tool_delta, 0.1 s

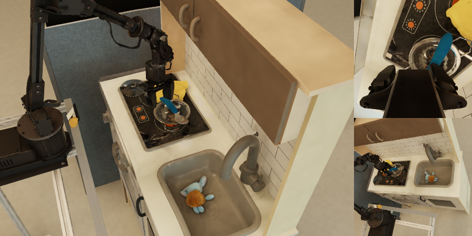R -47 616 687, 0 97 -26, 65 20 73, 55. Camera 775, 0 71 71, 100 0 0

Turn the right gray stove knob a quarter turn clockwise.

R513480496509491483501
